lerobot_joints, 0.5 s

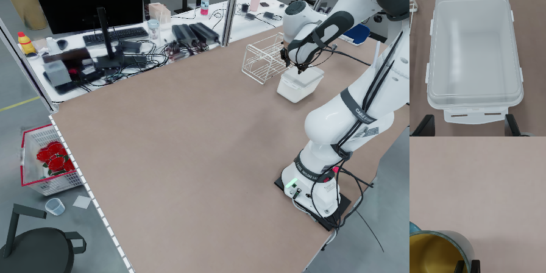R joints -23 5 7 -133 10 148 -30, 548 -674 175, 22 3 -97, 9 -100 -1, 9. L joints -24 -7 -15 -145 -53 146 97, 365 166 197, -3 -52 -85, -100 5 0, 69. Camera -51 1148 750, 46 -47 -75, -64 -76 8
{"right_j1.pos": -22.8, "right_j2.pos": 4.9, "right_j3.pos": 6.6, "right_j4.pos": -132.8, "right_j5.pos": 9.9, "right_j6.pos": 148.5, "right_j7.pos": -29.5, "right_grip.pos": 10, "left_j1.pos": -24.3, "left_j2.pos": -6.8, "left_j3.pos": -14.8, "left_j4.pos": -144.8, "left_j5.pos": -53.5, "left_j6.pos": 145.9, "left_j7.pos": 96.8, "left_grip.pos": 79}

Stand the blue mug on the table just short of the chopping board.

{"right_j1.pos": -30.5, "right_j2.pos": 15.8, "right_j3.pos": 3.1, "right_j4.pos": -129.2, "right_j5.pos": 15.0, "right_j6.pos": 155.7, "right_j7.pos": -41.5, "right_grip.pos": 0, "left_j1.pos": -24.3, "left_j2.pos": -6.8, "left_j3.pos": -14.8, "left_j4.pos": -144.8, "left_j5.pos": -53.5, "left_j6.pos": 145.9, "left_j7.pos": 96.8, "left_grip.pos": 79}
